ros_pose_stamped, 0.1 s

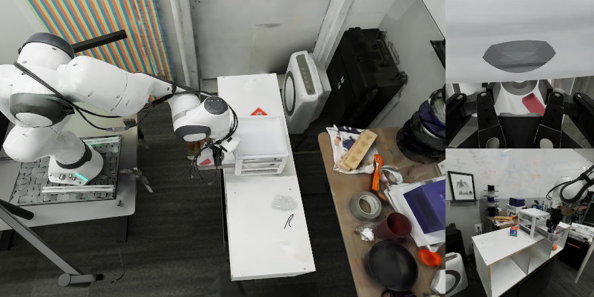R 558 -28 375, -2 0 -100, 1 -100 0, 54. Camera 559 -516 1403, 2 45 -89, 100 -6 -1
pose: {position: {x: 0.5577, y: -0.0283, z: 0.3754}, orientation: {x: 1.000, y: 0.003, z: -0.011, w: 0.002}}
gripper: {position: 0.0536}

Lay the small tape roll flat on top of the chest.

pose: {position: {x: 0.5601, y: -0.0280, z: 0.3742}, orientation: {x: 1.000, y: 0.003, z: -0.008, w: 0.001}}
gripper: {position: 0.0126}
